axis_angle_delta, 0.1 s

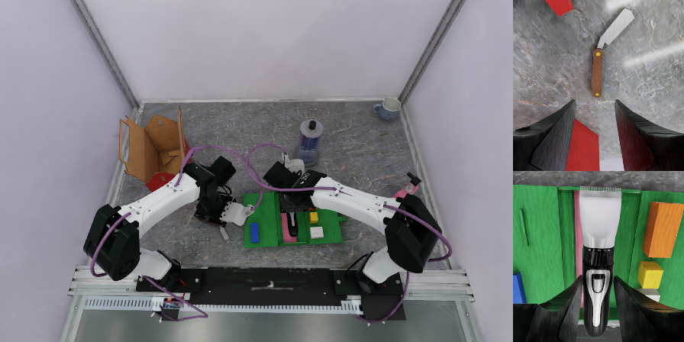R 216 -78 94, 41 3 -91, 7 -100 0, 33. L 193 179 84, -6 -12 -99, -93 36 2, 41. Camera -153 -5 970, 50 4 -87, 2 -100 -4

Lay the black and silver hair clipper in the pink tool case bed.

right position: -0.1 0.5 0.5; rotation: -0.13 -0.91 -0.39 2.9; gripper: 0.0
left position: 0.0 0.0 0.0; rotation: 0.34 0.34 0.88 0.1; gripper: 4.1
